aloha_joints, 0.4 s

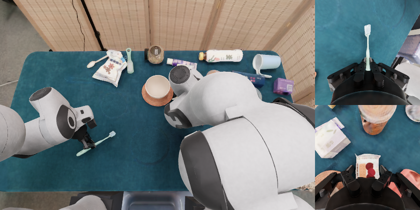R joints 34 30 -19 -130 -22 164 41, 543 -130 19, 19 -21 -96, -73 -68 0, 85. L joints -10 2 22 -162 -16 142 36, 273 284 50, -30 -23 -93, -76 -54 37, 10. Camera 161 -11 861, 36 2 -93, 7 -100 0
[-0.173, 0.027, 0.376, -2.826, -0.283, 2.485, 0.621, 0.12, 0.595, 0.521, -0.327, -2.266, -0.390, 2.867, 0.718, 1.00]

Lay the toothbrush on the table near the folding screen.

[-0.178, 0.108, 0.353, -2.821, -0.338, 2.542, 0.673, 0.00, 0.595, 0.521, -0.327, -2.266, -0.390, 2.867, 0.718, 1.00]
